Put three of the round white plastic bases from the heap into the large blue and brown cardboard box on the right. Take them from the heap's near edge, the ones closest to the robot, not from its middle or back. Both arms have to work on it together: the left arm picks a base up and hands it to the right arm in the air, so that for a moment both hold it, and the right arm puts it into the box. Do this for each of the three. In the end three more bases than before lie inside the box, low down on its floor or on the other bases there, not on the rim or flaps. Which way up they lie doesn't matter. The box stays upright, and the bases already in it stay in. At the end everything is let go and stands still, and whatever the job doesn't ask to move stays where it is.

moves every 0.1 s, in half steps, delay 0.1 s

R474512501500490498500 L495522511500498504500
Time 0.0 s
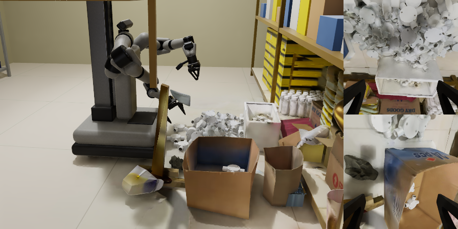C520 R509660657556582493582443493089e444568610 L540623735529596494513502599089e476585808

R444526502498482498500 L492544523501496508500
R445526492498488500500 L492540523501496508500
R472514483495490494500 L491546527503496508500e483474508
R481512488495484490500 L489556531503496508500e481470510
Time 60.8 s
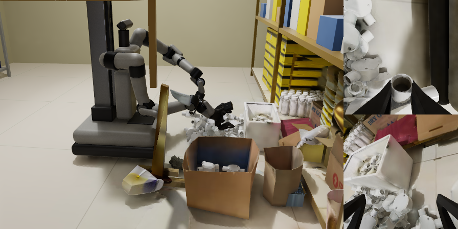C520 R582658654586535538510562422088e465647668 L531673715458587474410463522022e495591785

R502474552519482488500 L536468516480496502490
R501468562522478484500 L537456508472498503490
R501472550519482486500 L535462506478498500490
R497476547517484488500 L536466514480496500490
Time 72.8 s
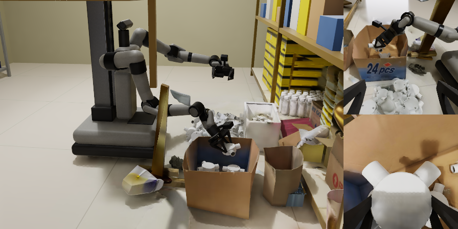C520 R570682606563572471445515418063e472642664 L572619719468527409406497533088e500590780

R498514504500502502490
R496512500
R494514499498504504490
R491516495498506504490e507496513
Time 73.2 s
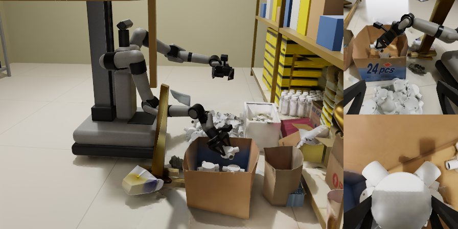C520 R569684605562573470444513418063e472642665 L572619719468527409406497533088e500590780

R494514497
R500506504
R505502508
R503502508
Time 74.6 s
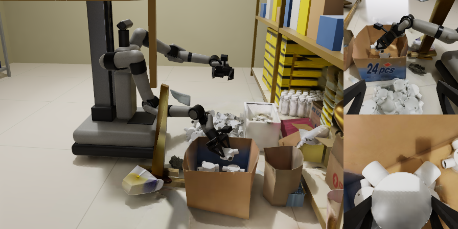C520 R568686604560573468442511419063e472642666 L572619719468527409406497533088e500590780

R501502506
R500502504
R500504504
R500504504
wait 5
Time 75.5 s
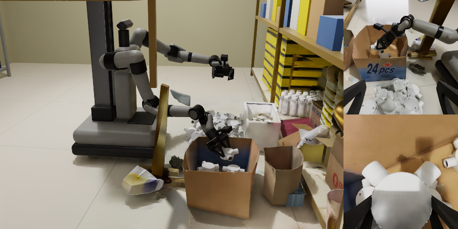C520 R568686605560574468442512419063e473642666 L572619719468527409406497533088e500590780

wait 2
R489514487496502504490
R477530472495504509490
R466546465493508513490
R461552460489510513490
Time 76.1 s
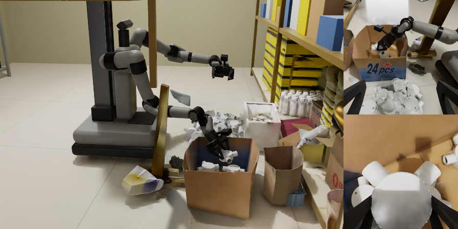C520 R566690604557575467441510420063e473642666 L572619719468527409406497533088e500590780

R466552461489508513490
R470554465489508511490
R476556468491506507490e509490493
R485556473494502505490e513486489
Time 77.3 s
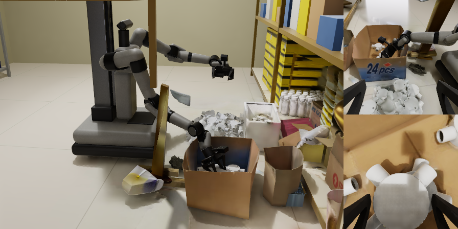C520 R561711600549578461436502423077e476639664 L572619719468527409406497533088e500590780

R492498483
R492496485
R492498485
R492498485
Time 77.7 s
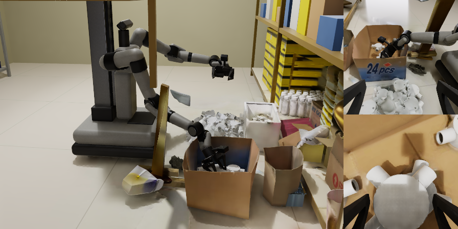C520 R562710600550577460436502423078e475639664 L572619719468527409406497533088e500590780

R492498485
R490486485
R490476485
R493448489
R494434499
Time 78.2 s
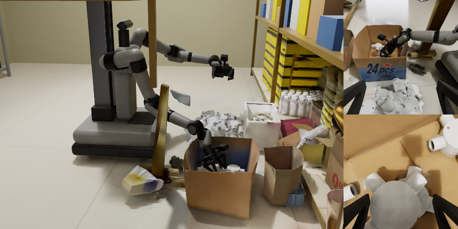C520 R561705597550576458435501424078e475640665 L572619719468527409406497533088e500590780

R507426507502494500500
R518430518506488495500
R518436518506488495511e501500508
R516438514505490493511e502500504
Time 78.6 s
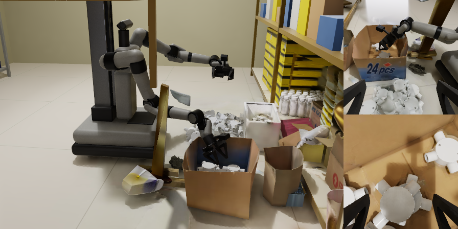C520 R562691597552576461438503422080e474641666 L572619719468527409406497533088e500590780

R521444526507492493507
R528440535507494489500
R528448539507496489500
R528454539507498489500
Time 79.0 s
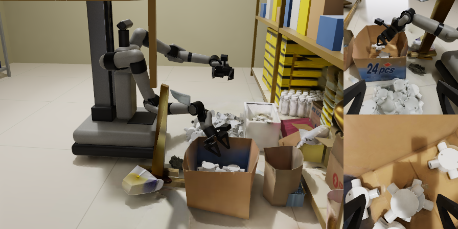C520 R565680599556575465441507420088e474640667 L572619719468527409406497533088e500590780

R519474530505498493500
R512484521
R505492512
R505496512
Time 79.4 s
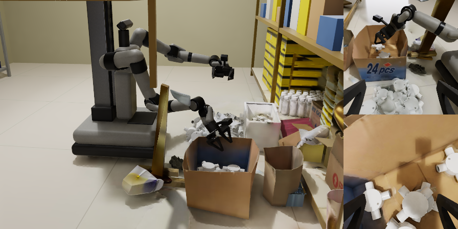C520 R567675603559573467442511420088e475640669 L572619719468527409406497533088e500590780

R505496510
R505496510
R505496510
R505496510
R505496510
R505496508
R502498502
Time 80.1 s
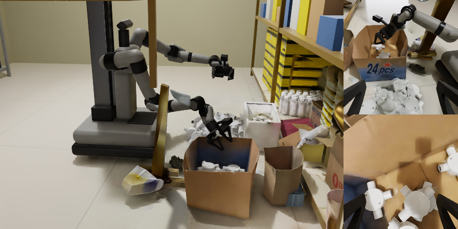C520 R568675604560573467442511419088e476640670 L572619719468527409406497533088e500590780

hold
hold
hold
hold
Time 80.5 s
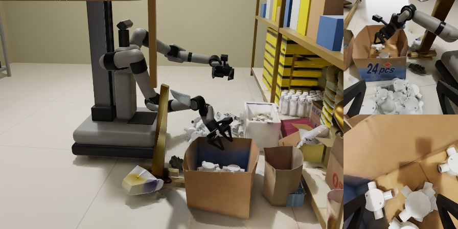C520 R568675604560573467442512419088e476639670 L572619719468527409406497533088e500590780

hold
hold
hold
hold
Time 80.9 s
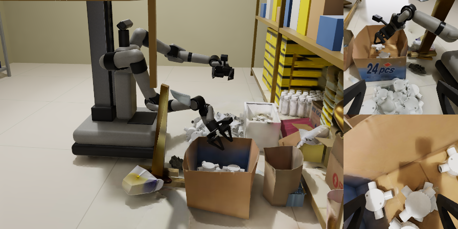C520 R568675604560573467442512419088e476639670 L572619719468527409406497533088e500590780

hold
hold
hold
hold
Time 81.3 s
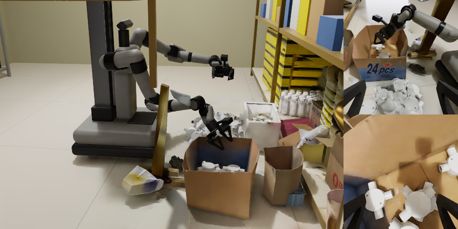C520 R568675604560573467442512419088e476639670 L572619719467527409406497533088e500590780

done
